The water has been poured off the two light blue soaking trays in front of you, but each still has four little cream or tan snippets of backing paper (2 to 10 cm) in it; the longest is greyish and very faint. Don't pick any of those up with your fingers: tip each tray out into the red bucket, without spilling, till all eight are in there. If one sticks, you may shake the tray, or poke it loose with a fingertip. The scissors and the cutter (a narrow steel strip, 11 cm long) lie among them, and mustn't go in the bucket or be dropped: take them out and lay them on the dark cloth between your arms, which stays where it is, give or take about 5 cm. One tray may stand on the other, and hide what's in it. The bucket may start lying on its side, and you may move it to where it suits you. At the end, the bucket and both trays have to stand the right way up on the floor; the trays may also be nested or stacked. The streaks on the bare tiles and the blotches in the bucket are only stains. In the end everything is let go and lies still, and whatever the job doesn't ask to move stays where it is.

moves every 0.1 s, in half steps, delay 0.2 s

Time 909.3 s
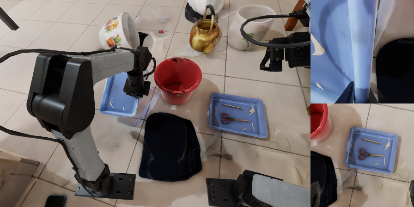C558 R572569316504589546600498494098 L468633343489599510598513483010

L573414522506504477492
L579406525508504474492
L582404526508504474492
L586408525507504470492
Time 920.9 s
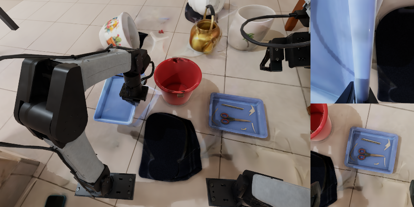C558 R572569316504589546600498494098 L465632330486599498597513480010

L442556492494498525492
L442560496496498525492
L435572491493498528492
L441556488492496526492
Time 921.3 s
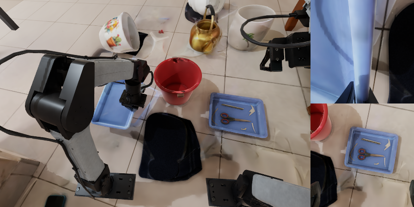C558 R572569316504589546600498494098 L460643329479598494596519478010

L441554488494498525492
L442558494498498525492
L439566490495498527492
L445548485494496525492
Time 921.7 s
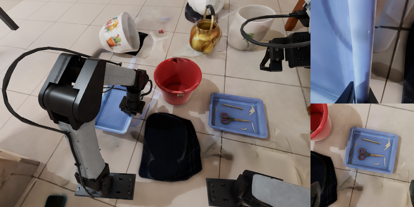C558 R572569316504589546600498494098 L455654328473596491594524475010

L452538490496496523492
L457532499502496520492
L457534499501496518492
L456530494499496518492
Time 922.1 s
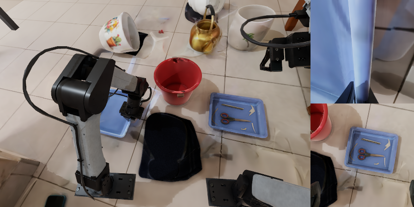C558 R572569316504589546600498494098 L451663326467594488592529474010

L460520495499496518492
L465516498499496516492
L467516500501496516492
L470516503502496514492
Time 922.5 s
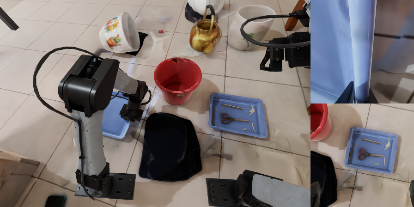C558 R572569316504589546600498494098 L449668326465593488591531473010

L470516503502496514492
L474516503502494512492
L476516500502494510492
L478510502501494508492
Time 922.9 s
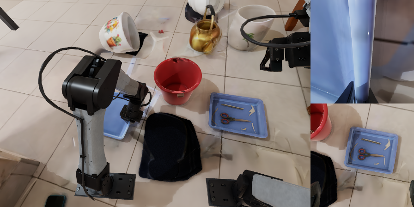C558 R572569316504589546600498494098 L448670326462592488590534472010

L480508502503494508492
L482506501503494508538
L482506499501494506538
L481504495499494506523
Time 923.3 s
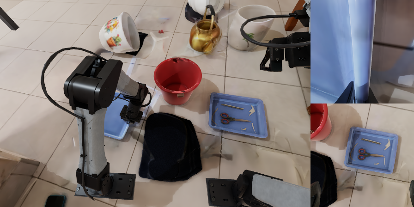C558 R572569316504589546600498494098 L447671327461591489589535472017

L481504493499494506500
L483504495499494506500
L489502496499496506500
L493500495
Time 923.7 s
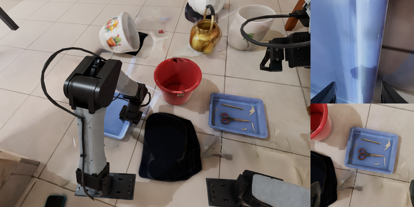C558 R572569316504589546600498494098 L446672327461591489590535473046

hold
hold
hold
hold
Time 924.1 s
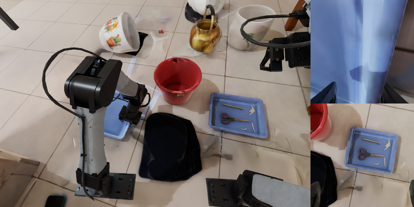C558 R572569316504589546600498494098 L445672327459590489589537474046

hold
R503510504498496498500 L504492501
R503518508498492498500 L507484505502502500500
R507542517493482495500 L513466506
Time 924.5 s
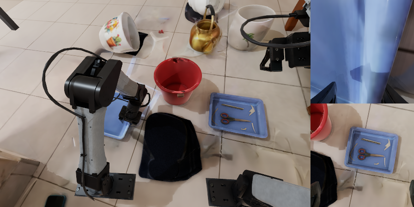C558 R572569316504589546600498494098 L445672326459590489589538475046

R510564523489472494500 L520448511506502497500
R513582528483464495500 L525426518511502496500
R513588530483458495500 L532408529517502493500
R510574523485462495500 L531418527517502493500
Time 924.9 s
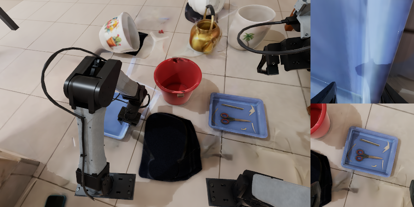C558 R574575319504590544600495502098 L445669324457589484589538474046

R508570521487462494500 L526416530520500488500
R508568523489462494500 L522408533522500486500
R508572523487464496500 L522404533522502486500
R507574519485464497500 L519402537525502483500
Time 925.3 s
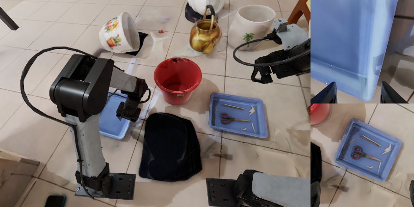C558 R576586324500593538598492520098 L446658325458590488589538475046

R507570519487464496500 L517402540525502481500
R510570521487464496500 L516396544527502479500
R506556513489472498500 L516414542525502481500
R506556513489474498460 L514412542525504481500
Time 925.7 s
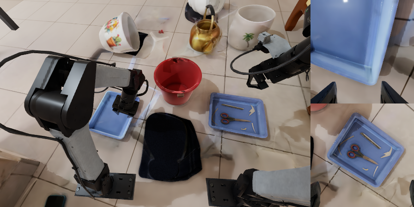C558 R578597328497595532592491537098 L447645327462592496591537480046

R507558515489472496460 L513406538523506482500
R509568519487468496477 L512392543527506481500
R508560511487474498494 L514406542527506483500
R508560511489474496476 L513406538527506481500
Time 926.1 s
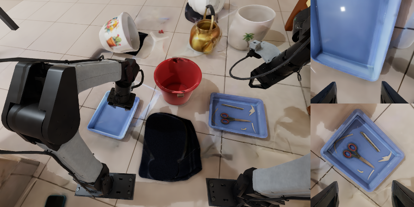C558 R579604331495596527586490549057 L447634330467594504593533484046

R510562512489472496479 L512404534525508481500
R513572514487468494491 L511390539527508481500
R510562508487474494500 L513402536525508483500
R512558510487474494500 L512402534525508483536
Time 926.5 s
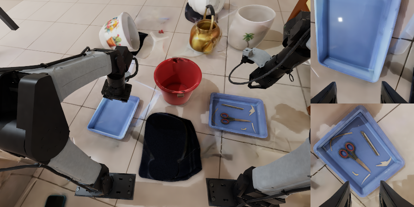C558 R580613335494597522579491561033 L447623334473595513595529487046

R513558514489472494500 L511400530525508483536
R514564522488468492500 L510386535529508481516
R514546520493474493500 L511398530527508483500
R516542524494472491500 L511396528527508483517
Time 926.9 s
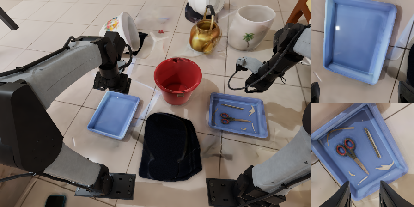C558 R582623336493599514570495571033 L446612338478595522596525490082

R518542531494470491500 L511396527527508483516
R518554533492466491500 L510384531531508482508
R513546526493472493500 L510396525528508485500
R508544525495472493500 L510394521528508485500
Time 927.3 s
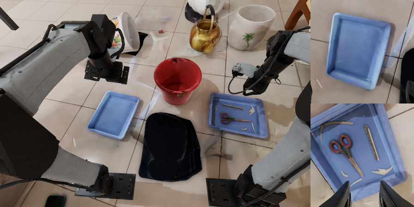C558 R584631338494599508561497579033 L446601343483594531598520493098

R510542531496470491500 L510392521527508483500
R510552535494468491500 L508380525529508483500
R508546525493474493500 L510396521528510485500
R508544521495476493500 L511398518528510485500
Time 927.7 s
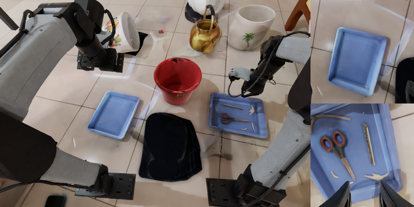C558 R586639341495600504550499586033 L445589346488591540599515496098

R506542521497478494500 L511396516526510485500
R506544521497480494500 L510384521530510485500
R503540516495482495500 L512404520526510487500
R500534514495486497500 L513424516518510489500
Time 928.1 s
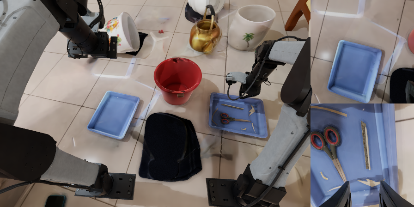C558 R588646344497600500541501591033 L445576350493586550599510497098

R500526514499490496500 L513436514514510489500
R500524514501492496500 L511438516514510489500
R497522509500494498500 L510444512515510491500
R494524503496494499500 L512450510513510494500
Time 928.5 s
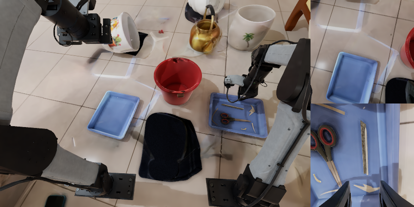C558 R588651345498600499537501593033 L445565353497582558600505498098

R494526501496494499500 L513458506511510494500
R496524503496494499500 L511460506511510494500
R496520503498494498500 L509462505511508494500
R496520501 L509462505511508494500
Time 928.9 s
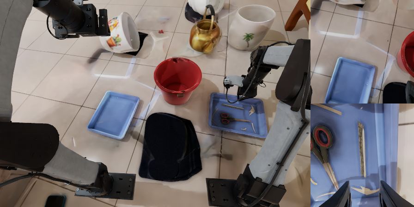C558 R588653346498600499536501593033 L445561354499579561600503498098

R496520501 L511460504509508494500
R493520497 L511464504509508496500
R493520495494496499500 L511470504509508496500
R493520493494496499500 L511474502508508497500
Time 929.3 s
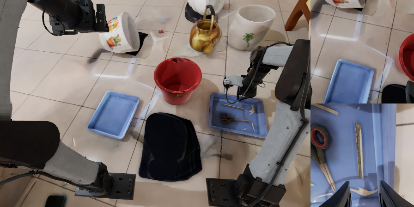C558 R589654347499600501536500593033 L445558355500578562600502498098

R493518495494496499500 L511476502508508497500
R493516495 L511476502508508497500
R493516495 L510478500508508497500
R493512497 L508480501506508497500
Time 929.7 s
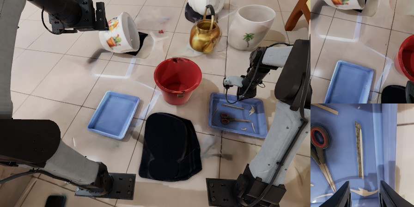C558 R589654346499600500535500594033 L445557355501578563600501497098

R498506498 L506486499504506499500
L504490499
hold
hold
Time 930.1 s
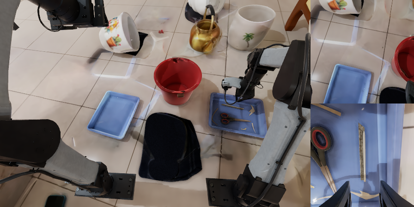C558 R588656346499600498534502594033 L446554355504576565600500495098

hold
R500520500
R502540500
R501566492
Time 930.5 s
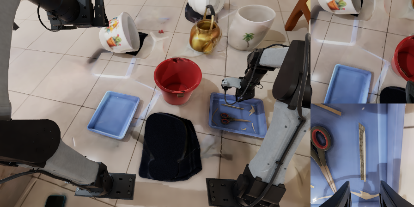C558 R588656346499600498534502594033 L446554355504576565600500494098

R498584478494500503500
R497580470492500503500
R497566472492502503500
R500554480494502503500
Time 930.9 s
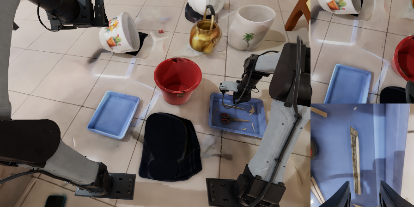C558 R588666347500600500533500594033 L446554355504576565600500494098

R501544484
R501540484
R503530483
R503524483
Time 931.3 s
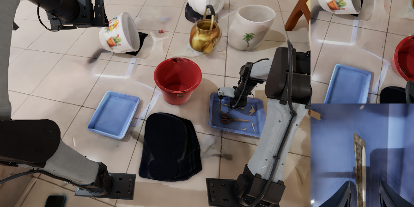C558 R588675346500600499533501594033 L446554355504576565600500494098

R501524484
R501524484
R501524484
R501524484
R503524483496502501467
R503524481496502501467
R500524476494502503490
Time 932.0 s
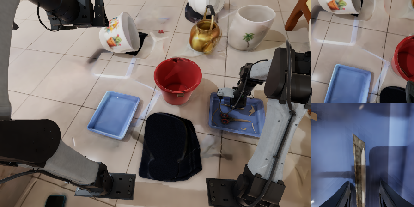C558 R588675347500600499533501594022 L446554355504576565600500494098

R498522476494502503491
R496524476494502503491
R496524476494502503491
R496522476494502503491
R496524476494502503491
R496522476494502503491
R500506486498502500491
R503490495502502500491
R504460501504502499491
R505428505506502499491
R503414495502502500491
R503402493500502500491
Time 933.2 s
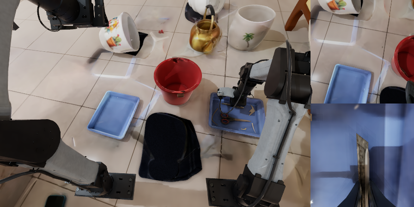C558 R588675346500600499533501594010 L446554355504576565600500494098

R505418503
R509440515510502498491
R512452520511502496491
R510454521511502496491
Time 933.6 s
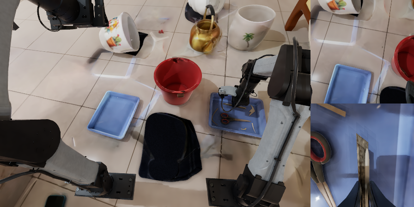C558 R587668343498600494533507594010 L446554355504576565600500494098

R510454521511502496491
R511454518512502498491
R509460517510502498491
R508474511506502499491
R505492503
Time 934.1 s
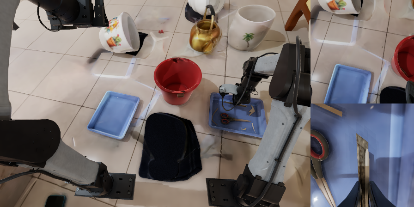C558 R587665344499600497533503594010 L446554355504576565600500494098

R504500501
R503500504
hold
R501500504
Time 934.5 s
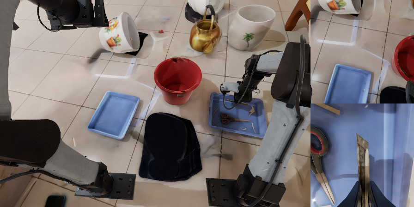C558 R588663345500600498533502594010 L446554355504576565600500494098

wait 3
R495502495500504500491
R492504487500508500491
R481504473500520500491
R472504454498530500491
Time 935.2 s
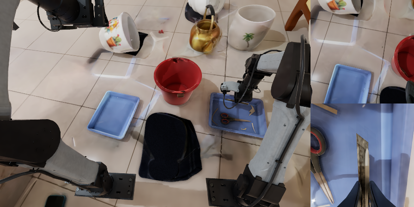C558 R588662345500600499534501594011 L446554355504576565600500494098

R455500441498540500491
R444500435498548500491
R427498434498550500491
R419498435498550500491
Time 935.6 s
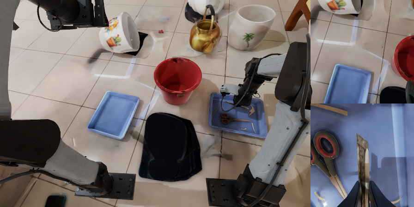C558 R586662339500600499548501588011 L446554355504576565600500494098

R436500448496540501491
R436502450496540501491
R430506449498540500491
R425506446498538500491
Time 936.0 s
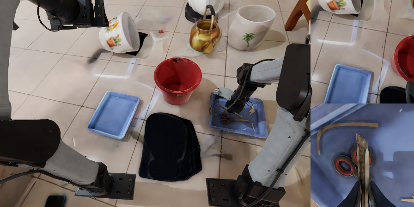C558 R575661331500600499565501576011 L446554355504576565600500494098

R422506447498538500491
R422508447498540500491
R417510446496540501491
R415512446496540501491
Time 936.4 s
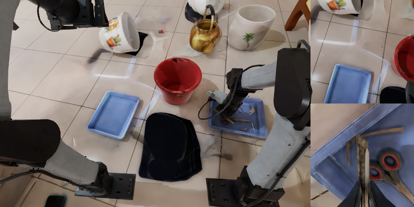C558 R564661325500600500577500564011 L446554355504576565600500494098

R416514448498540500491
R416516448498540500491
R442514457496532501491
R444518457496530501491
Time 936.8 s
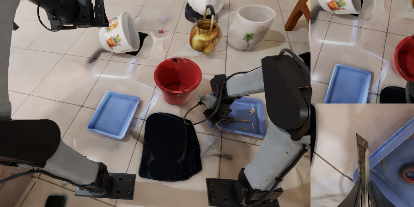C558 R551661319500600500586500551011 L446554355504576565600500494098

R437520456498530500491
R422524449496530499491
R444520457496526499491
R446524459496528499491
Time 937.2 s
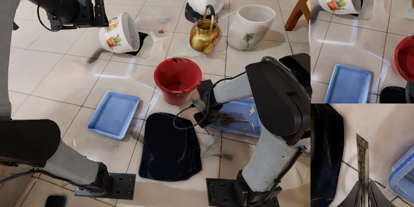C558 R540663315500600500592500539011 L446554355504576565600500494098

R449532454494528499491
R444538449493524497491
R465538449491520495491
R479542451489518496491
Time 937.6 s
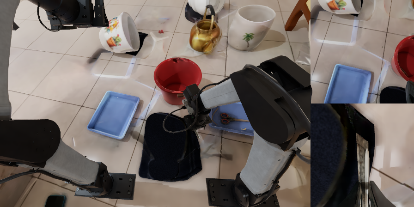C558 R529664314498600503596501529011 L446554355504576565600500494098

R486542456489516496491
R486544458489512494491
R488542457489510494491
R494534465493508495491
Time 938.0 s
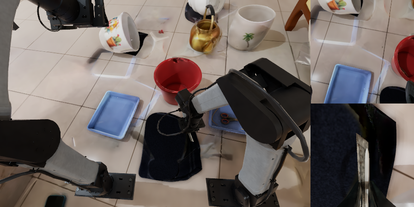C558 R523667311498600502598501522011 L446554355504576565600500494098

R499532472493506495491
R503534471493502495491
R505540469493500495491
R505534471493500495491
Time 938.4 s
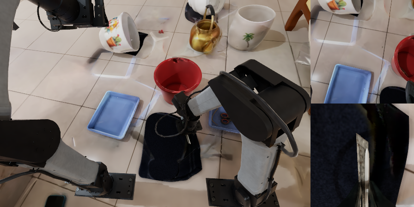C558 R521669310498600502598501518011 L446554355504576565600500494098

R508532466491500494491
R508532466491500494491
R509530468491498495491
R507526470493498495491
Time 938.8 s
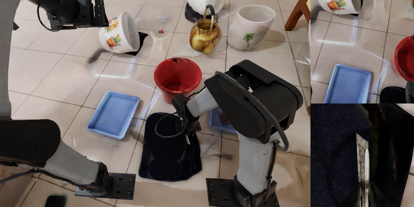C558 R521671310498600502599502517011 L446554355504576565600500494098

R507522470493498495540
R509522468493498495540
R509522468493498495525
R509522468491498494500
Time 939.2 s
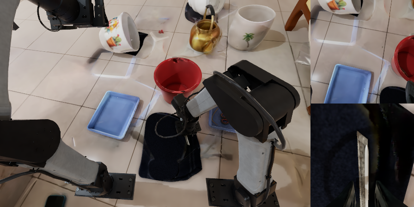C558 R521672310498600502599502517036 L446554355504576565600500494098

R509520472491498494500
R507512483495500497500
R506506489
R506506487
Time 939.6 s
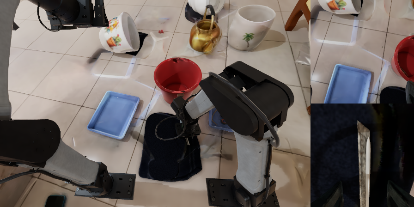C558 R521674308499600500598501518049 L446554355504576565600500494098

R506506487
R506506487
R506506489
R506506489
R506506489
R506506487
R506506489
R506506487
R506506487
R506506489
R506506489
R505498491
R503492493500500500500
R500478498
R498462500
R505446503502496502500
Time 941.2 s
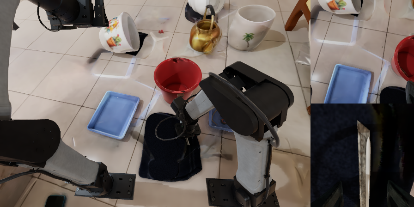C558 R521674307499600500598500518049 L446554355504576565600500494098

R504430513509492505500
R526432508507482505500
R547440500505472503500
R569452500505462503500
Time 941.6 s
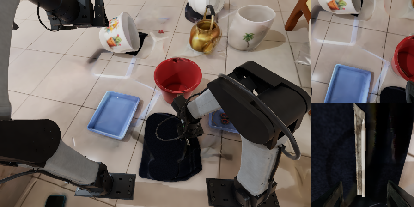C558 R523668305501600497598500519049 L446554355504576565600500494098

R576456503505452503500
R556466508507456503500
R557468512507452503500
R567466513507448503500
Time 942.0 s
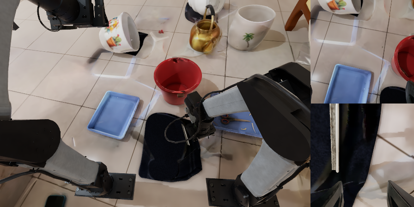C558 R533662302501600497595500533049 L446554355504576565600500494098

R559468514507456503500
R560468520507452503500
R567468523504446501500
R559470524506454501500
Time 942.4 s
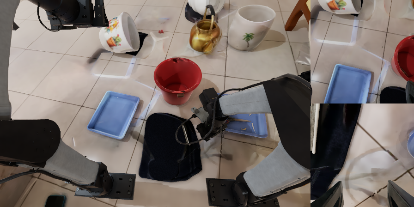C558 R543659302500600497587501550049 L446554355504576565600500494098

R560464538511450502483
R568460549513448502483
R562460554513454502492
R564458562514452502500
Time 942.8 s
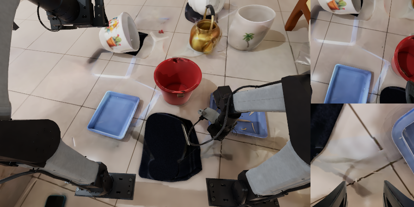C558 R553657301500600493575505565037 L446554355504576565600500494098

R568460563512448500500
R565464558510454500500
R567468559508452501500
R571470558506452499500
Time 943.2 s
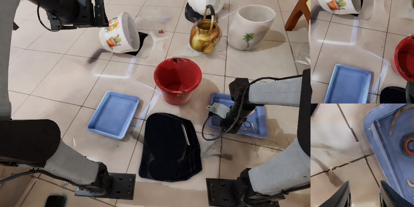C558 R563653307499600496561503579033 L446554355504576565600500494098

R569470559508456499500
R570470563508454499500
R568472563506454499500
R568474563506458499500
